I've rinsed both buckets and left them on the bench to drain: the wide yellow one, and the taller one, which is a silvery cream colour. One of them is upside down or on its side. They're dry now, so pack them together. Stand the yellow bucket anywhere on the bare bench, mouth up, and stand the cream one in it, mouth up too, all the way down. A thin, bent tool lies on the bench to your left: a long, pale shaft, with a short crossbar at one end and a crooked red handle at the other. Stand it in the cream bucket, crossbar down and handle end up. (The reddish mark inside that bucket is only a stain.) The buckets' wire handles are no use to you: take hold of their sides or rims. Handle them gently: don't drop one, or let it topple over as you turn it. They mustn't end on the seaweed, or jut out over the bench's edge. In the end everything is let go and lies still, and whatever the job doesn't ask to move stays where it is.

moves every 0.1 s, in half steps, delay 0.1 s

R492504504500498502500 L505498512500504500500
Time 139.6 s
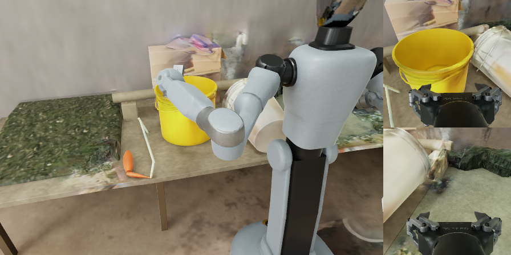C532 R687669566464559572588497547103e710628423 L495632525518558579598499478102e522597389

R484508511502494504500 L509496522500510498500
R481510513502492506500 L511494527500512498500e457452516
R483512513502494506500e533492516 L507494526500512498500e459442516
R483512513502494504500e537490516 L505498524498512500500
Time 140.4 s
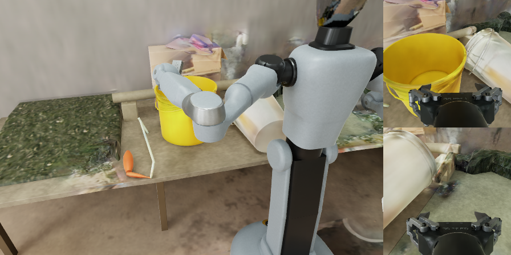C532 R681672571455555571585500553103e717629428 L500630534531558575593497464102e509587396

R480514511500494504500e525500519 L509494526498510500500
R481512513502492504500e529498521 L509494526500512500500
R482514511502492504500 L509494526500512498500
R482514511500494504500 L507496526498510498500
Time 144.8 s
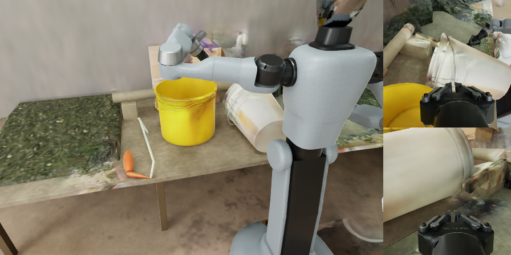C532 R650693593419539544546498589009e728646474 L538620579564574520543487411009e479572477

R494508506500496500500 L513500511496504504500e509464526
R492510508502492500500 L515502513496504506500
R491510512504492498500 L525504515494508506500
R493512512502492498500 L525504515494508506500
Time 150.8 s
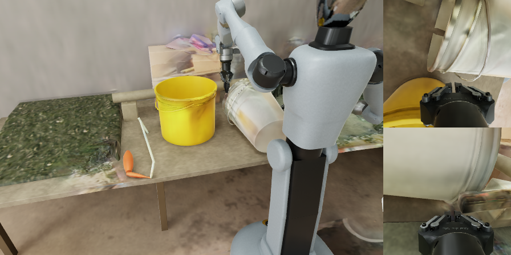C532 R629700616414544527510463592009e720647513 L551652594507599485547483413009e538531531

R489492480528522503500 L512502497
R491492488528522503500 L512502499
R492492490528522503500 L512502499500498500500
R486492493526522503500 L512502497
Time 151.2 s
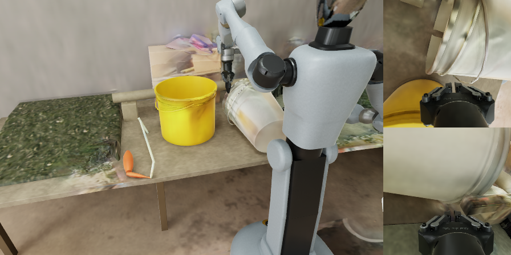C532 R628699614421535550525444579009e723650498 L553652594508598484547483414009e539532531

R482494495526522503500 L512504495500498500500
R480496497524520503500 L512502497
R482498497520518503500 L512502497498498498500
R480498495510510502500 L514504499e516500507
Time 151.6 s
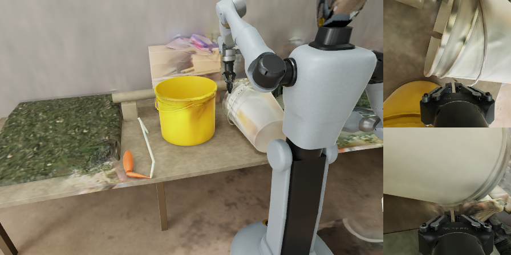C532 R626697614430523567537431562009e719653488 L555652593508598485548483414009e539532531

R478500491 L514508503e518502507
R482496497 L508510506
R484498499 L506508506
R484494499 L508506504
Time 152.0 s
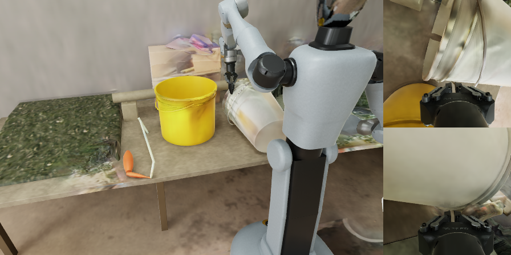C532 R623697613432521570539429559009e716655486 L558654593509598484548482414009e541532533

R486492499502498502500 L508502502
R486492497 L508502502
R490494498e490506494 L508502500
R490494496 L508504500
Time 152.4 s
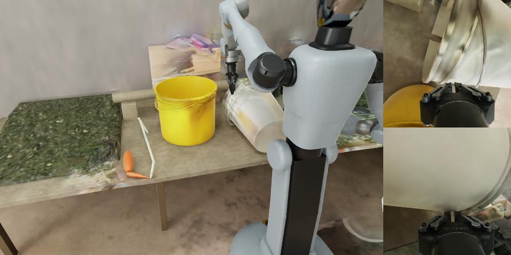C532 R620696613431520569538429559009e715656486 L559654594509598484549482414009e542532533

R492492498 L506504500
R490492496500498502500 L508504500
R488490497 L510504500500502498500
R486488495502498504500 L510504498
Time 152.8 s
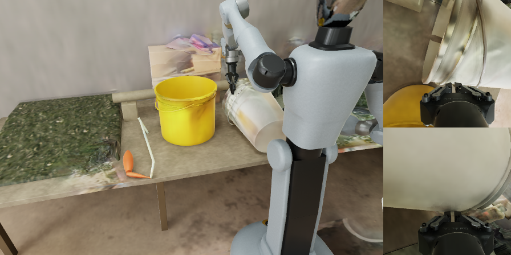C532 R620696613431521569538429559009e714656485 L560654594508598484549482415008e542532533

R484486495 L512504497
R482482493502496504500 L514504497500500496500
R480480493502496504500 L516504497
R476478493502494506500 L518504497
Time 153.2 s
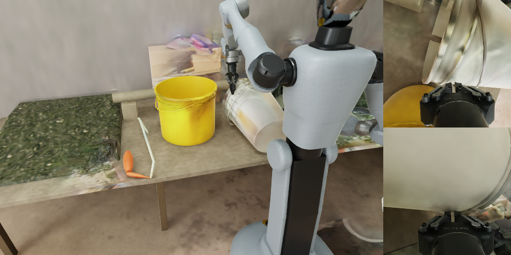C532 R620696613431521570539429559008e714656485 L560654594509598484549482414008e542532533

R476478491504494506500 L520504497498502496500
R476478491504496504500 L520504497
R476478491502496504500 L518504497
R476478491502496506500 L518504497
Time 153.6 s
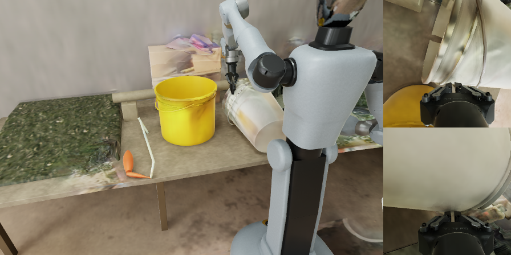C532 R620696613431521569538429559008e714656485 L560654594509598484549482415008e542533533

R476478491502496506500 L518504497
R476478491502496506500 L518504497
R476478491502496504500 L518504497
R476478491504496504500 L518504497
R476478491504494506500 L518504497
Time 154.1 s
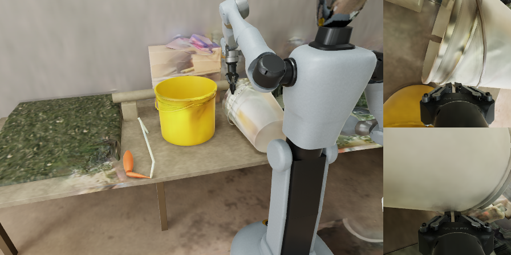C532 R620696613431521570539429559008e714656485 L560654594509598484549482415008e542533533

R476478491502494506500 L518504497
R476478491502496506500 L518504497
R476478491502496504500 L518504497
R476478491502496504500 L518504497
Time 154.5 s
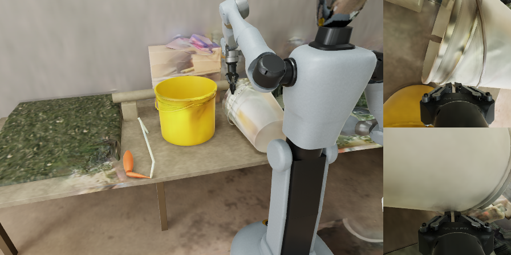C532 R620696613431520569539429559008e714656485 L560654594509598484549482415008e542533533

R476478491502496504500 L518504497
R476478491504494504500 L518504497
R476478491504494506500 L518504497
R476478491502494506500 L518504497
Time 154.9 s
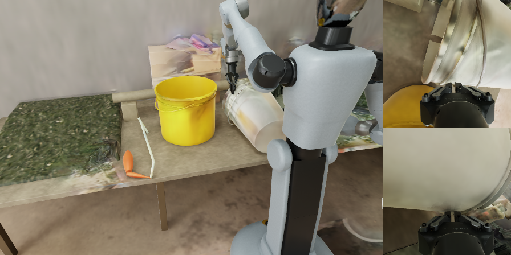C532 R620696613431521569539429559008e714656485 L560654594509598484549482415008e542533533

R476478491502496504500 L518504497
R476478491502496504500 L518504497
R476478491504496504500 L518504497
R476478491502496506500 L518504497
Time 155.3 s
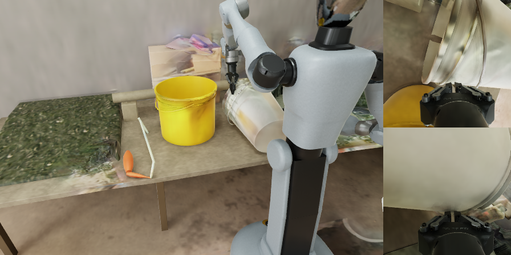C532 R620696613431521569538429559008e714656485 L560654594509598484549482415008e542532533

R476478491502496506500 L518504497
R473450485498486506500 L523482483506500498500
R471424479494476504500 L529462469510500500500
R475404485494472502500 L532450458510500498500
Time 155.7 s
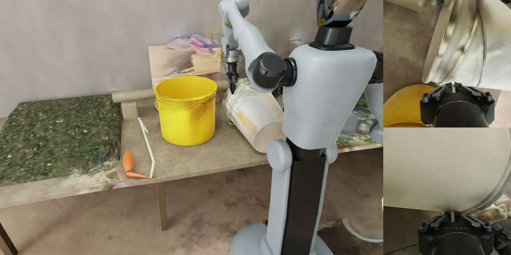C532 R619695611428523565536432564008e716655487 L560652593507599488550486414008e541529530

R477402489492470502500 L530454457508498498500
R477404487490470500500 L528456455508498498500
R477408487488470501500 L528458459508500496500e512446447
R477412487488470501500 L526462461506500496500e520448451
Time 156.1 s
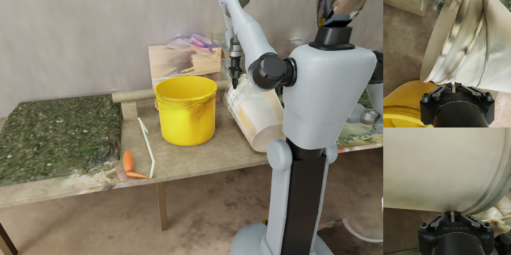C532 R620684609419533548521440577008e724649496 L561642586506600496552493415008e539518519

R477412487488470499500 L522464463506500498500
R477416485486470497500 L524466463508500496500
R477420483486470497500 L524466465508500496500
R477424483486472497500 L524466465508500496500e520462449
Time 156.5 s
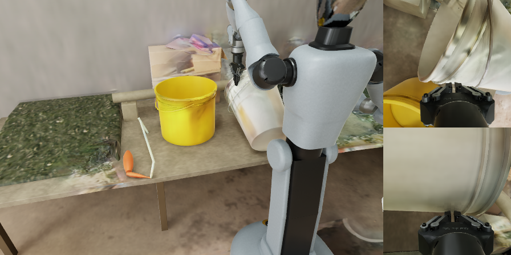C532 R620674608414543527503451587008e727643509 L561635580504600502553499415008e540509509

R477428483484472497500 L526466467508500496500e526460447
R475426481482472497500 L519470469508502496500
R477428481482474495500 L519470471508502496500
R475430481484474495500 L517470471510500496500e509474445
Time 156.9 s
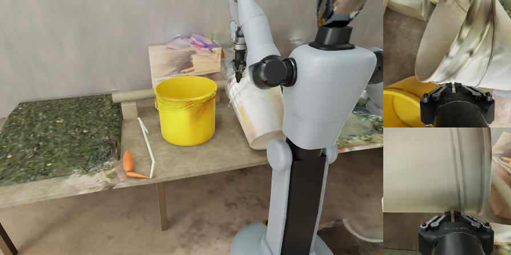C532 R620665605415553506484464592008e725637523 L562628573504600508554504416008e542502498

R475432479482472495500 L517472471510502496500e513474443
R475436477480474493500e482444579 L513476473510502496500
R475436477480476493500e484434577 L513476475510502494500
R481444475484478493500 L517480477510504494500
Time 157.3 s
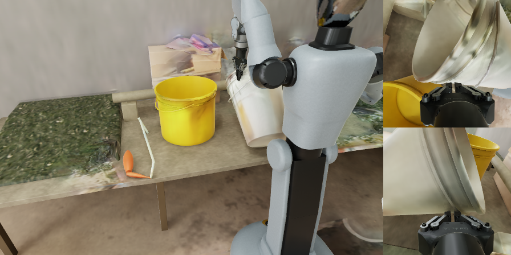C532 R619656603421559485468480593008e721628538 L561623567504599514554510417008e543497487

R479448479486480495500 L517482483508504494500e506488458
R477454477486482497500e503410556 L515484485506502494500e510490463
R481454477486484495500e505400554 L517484487508504494500
R483456475486484493500 L520484489510504494500
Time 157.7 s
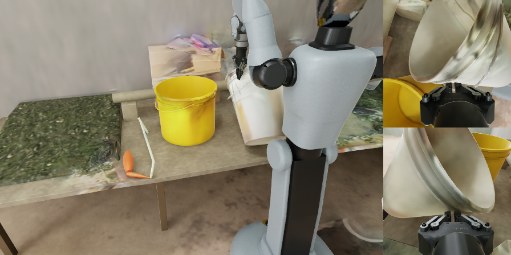C532 R619650601428562471457493590008e721613549 L561620563505598518554513417008e543495478

R481454475486484493500 L517484487510504494500
R479462479490486498500e486422535 L518488493508504494500
R479464477494488500500e489442523 L516488495508506494500
R479460473494492500500 L516486493510506494500
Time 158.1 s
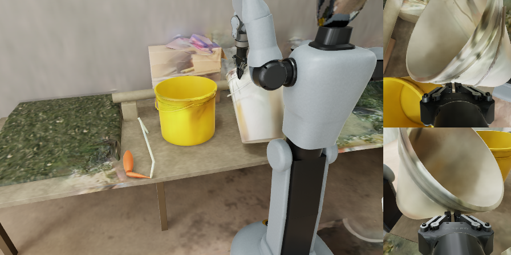C532 R619646599434564461451503587008e721597556 L561618560506597522553516417008e542495471

R477454471494490500500 L512484491512506495500e500498456
R476454467494490500500e491446514 L512484489512506495500e502498456
R477462471496490500500 L512488495510504496500
R477462471500494504522 L514486497510504496522
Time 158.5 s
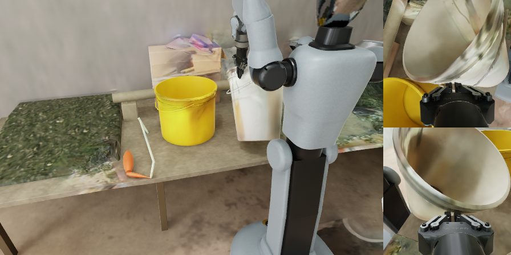C532 R619641597437565458450507586008e721588557 L560617557507596528551521417008e541494463

R476460467504496508522 L512484497512506495522
R478454465506496510516e520466489 L514482497514508495516
R476448465506496508505e518460491 L516482495514508495500
R476450463504496508500 L518482495514508495500
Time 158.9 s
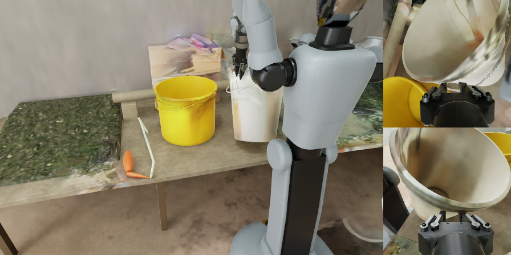C532 R619637595436567461451503587029e724584555 L559615555507594534550526417029e539495456

R476456465502494508500 L518484497512506495500
R476428457511498512507 L516466491520508495506
R474392451519502517507 L509444488530512497506
R474366449523500519505 L506428490532514494505
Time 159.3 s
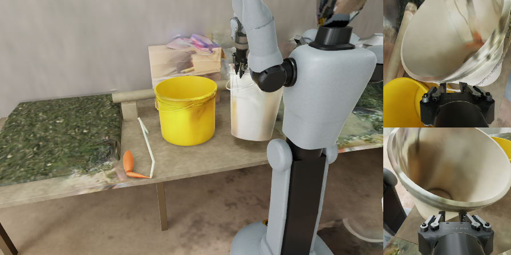C532 R619629592433568469454496589033e729580551 L557610552507590544547536419033e537498444

R474366451521498519500e536466464 L506424494530514495500
R468364459517498519500 L500414508526514493500
R466366466513498517500 L497408518522516493500
R461366476511500518500 L491402530520516493500
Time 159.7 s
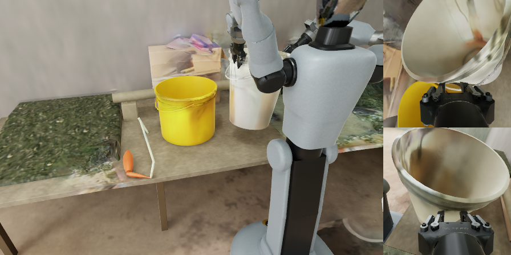C532 R617606589426565481460480589036e737574544 L553596551511581558541549424035e533507424

R457366482509500518500 L490398539518518493500e457532486
R455368484507500518500 L490396543516518493500e450526502
R453370488507500518500e481484519 L490394545516518493500
R453370488509500516500e475480521 L490392545516520493500
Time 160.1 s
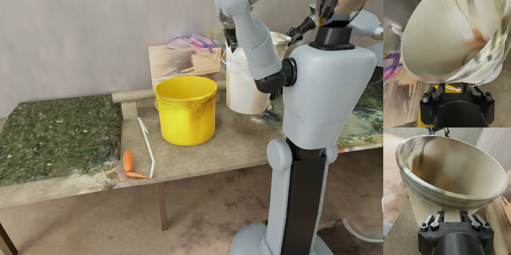C532 R613584591420559490467471590036e737569544 L546578558516575564536556426035e526512421

R451370486509500514500 L490392545516520493500
R449370484509500512500 L488394545514518493500
R447372484511500512500 L488394545514520493500e454512536
R431384485510500510500 L476400541514520493500e448518539
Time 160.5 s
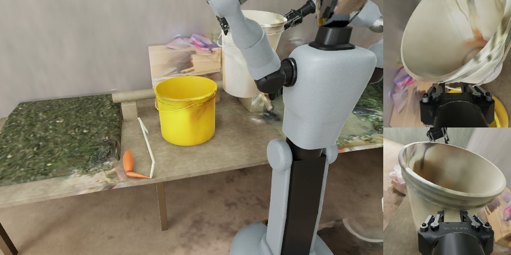C532 R608561594416554498475465590036e732564547 L537559566523569568530562427036e521513426

R419394486508500508500 L466408540514518491500
R439434479506496506500 L489442523510512494500
R467468474502492504500 L518470507506510496500
R481492473500492502500 L536486498504510498500
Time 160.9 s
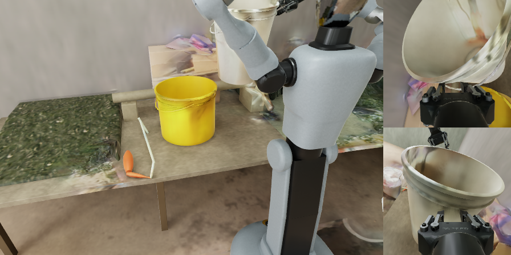C532 R599546596414551504480460589036e726557551 L527547573528565571528565429036e514515432

R479494473500492502500 L534488498504508498500
R479494473500492502500 L536488498502508498500
R481494471500492500500 L536490496502508496500
R481494471500492500500 L536490496502508496500
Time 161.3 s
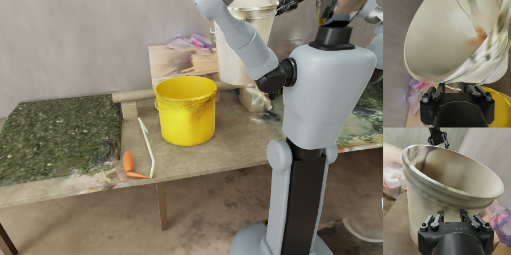C532 R599546596414551503480460589036e725557551 L527547573528565571528565430036e514515432

R481494473500492502500 L536490496502508496500
R481494473502492502500 L536492498502508496500
R481494473502492502500 L536492498502508496500
R481494471500492500500 L536490498502510496500
R481494471500492500500 L536490496502510496500
R481492473502492502500 L536490496504508496500
R481494473502492502500 L536490496504508496500
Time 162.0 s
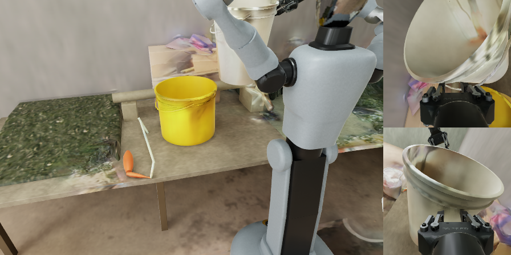C532 R599546596414551503480460589036e725557551 L527547573528565571528565429036e514515432

R481494473500492502500 L536492498502508496500
R483494471500492500500 L536494498502508496500
R483494471500492500500 L538492496502508496500
R481492471500492502500 L538490496502508496500
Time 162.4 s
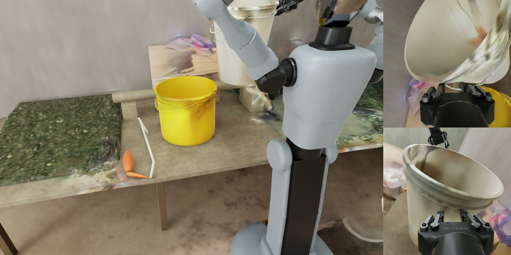C532 R599546596414551503480460589036e725557551 L527547573528565571528565430036e514515432

R481494473500492502500 L536492498502508496500
R481494473502492502500 L536492498502508496500
R481492471502492500500 L536492498502510496500
R481492471502492500500 L538490496502510496500
R481494471500492500500 L538490496502508496500
R481496473500492502500 L538490496502508498500
R481496473500492502500 L538490496502508498500
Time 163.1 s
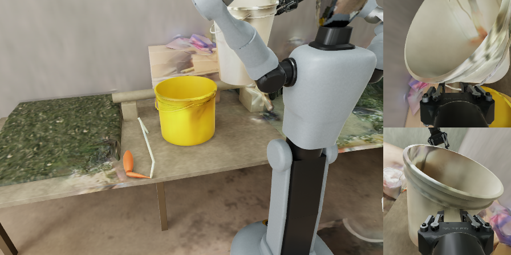C532 R599546596414551503480460589036e725557551 L527547573528565571528565430036e514515432

R483494473502492502500 L538490496502510496500
R483492471502492502500 L538490496502510496500
R483492471502492502500 L538490496502510496500
R483492471500492500500 L538490498504508496500
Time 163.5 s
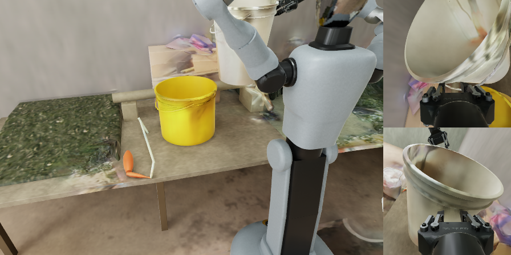C532 R599546596414551504480460589036e725557551 L527547573528565571528565429036e514515432

R483492473500492500500 L538490498504508496500
R481492473502492502500 L538492496502508496500
R481494473502492502500 L536492496502508496500
R481494471500492500500 L536492496502510496500
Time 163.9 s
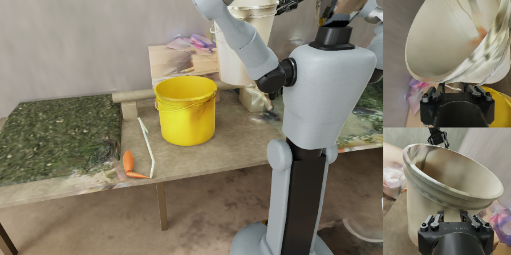C532 R599546596414551504480460589036e725557551 L527547573528564571528566430036e514515432

R481494471500492500500 L536492496502510496500
R481494471502492502500 L536492498502510496500
R481494473502492502500 L536492498502508498500
R481494471502490502500 L536492496502508498500
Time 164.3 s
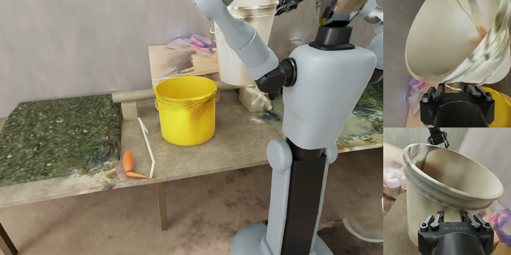C532 R599546596414551504480460589036e725557551 L527547573528565571528565430036e514515432

R481494471500490500500 L538492496502508496500
R481494471500492500500 L538492496502510496500
R481494471500492500500 L536492496502508496500
R481494471502492502500 L536492496502508496500
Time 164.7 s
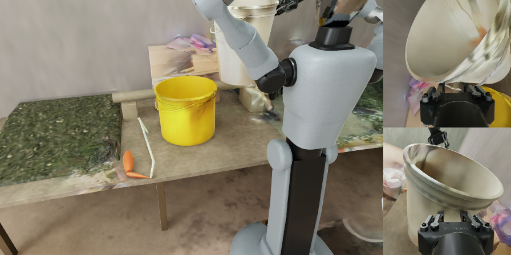C532 R599546596414551503480460590036e725557551 L527547573528565571528565430036e514515432

R481494471502492502500 L536492496502508496500
R481494471502492502500 L536492496502510496500
R481492471502492500500 L536492496502510496500
R483492471502492500500 L536492498502508496500
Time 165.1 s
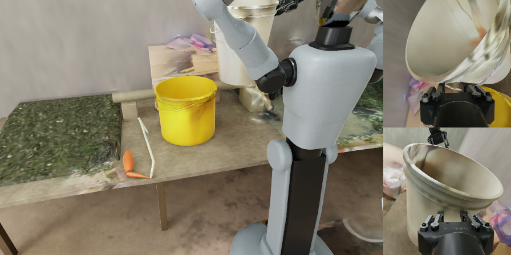C532 R599546596414551504480460589036e725557551 L527547573528564571528565430036e514515432

R481492471500492502500 L536492498502508498500
R481494473500492502500 L536492496502508498500
R481494471500492502500 L536492496502508496500
R481492471502492502500 L536492496502508496500
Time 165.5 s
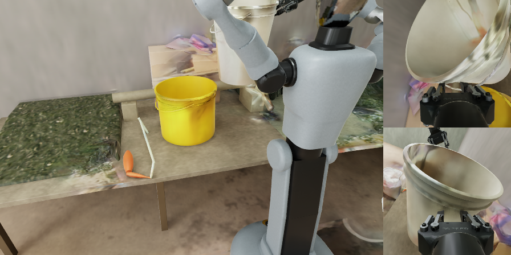C532 R599546596414551504480460589036e725557551 L527546573528565571528566430036e514515432

R481492471502492502500 L536494496502508496500
R483492471500490502500 L538494496502510496500
R471490471500490502500 L526492499502510496500
R459488472500492502500 L514490501502510496500
R449486472502492502500 L504488504502508498500
R449486472502492502500e476472507 L504486504502508498500
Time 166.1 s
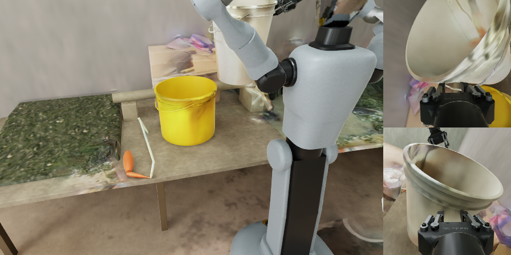C532 R597546597414551504480460589036e724557552 L526546573528564571527566430036e513515433

R451484472500492502500e478468505 L506486502502510496500
R451486472500492502500 L506486502504510496500
R449488472502492502500 L506486504504510496500
R457488472502492502500 L512488503502510496500
